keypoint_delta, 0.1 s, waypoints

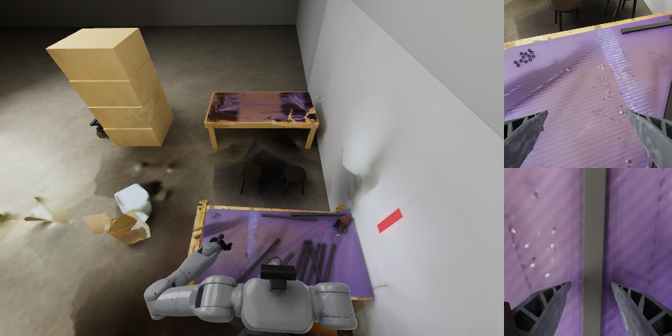R 117 1521 250, 5 100 5, 69 0 -73, 41. L -200 1309 422, 20 83 53, 95 -2 -33, 83. Camera 1539, -1 78 63, 100 1 0

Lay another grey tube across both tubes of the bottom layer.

R506459501495501501502501495
